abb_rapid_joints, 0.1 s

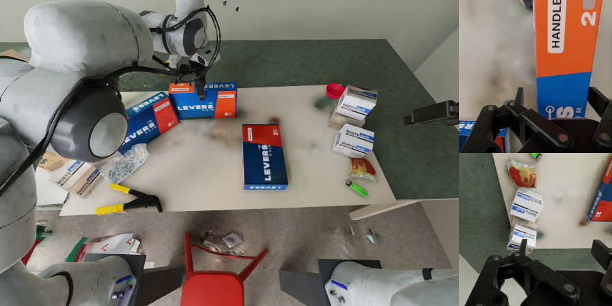R joints 10 -65 -17 -161 -17 124 3, 345 -434 374, 45 -1 -89, -1 100 -1, 88. L joints -28 45 12 -72 -9 113 71, 692 130 137, -5 1 -100, 100 3 -5, 88. Camera 71 0 702, 50 1 -87, 2 -100 -1
T_ROB_R: MoveAbsJ [9.9,-65.0,-16.7,-160.9,-17.5,123.8,3.5], vmax, fine, tool0;
T_ROB_R: g_MoveTo 88.1;
T_ROB_L: MoveAbsJ [-28.1,44.8,11.8,-71.6,-9.4,113.0,71.3], vmax, fine, tool0;
T_ROB_L: g_MoveTo 88.2;

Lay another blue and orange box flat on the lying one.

T_ROB_R: g_MoveTo 88.0;
T_ROB_L: MoveAbsJ [-28.1,45.1,11.8,-72.1,-9.9,114.3,70.1], vmax, fine, tool0;
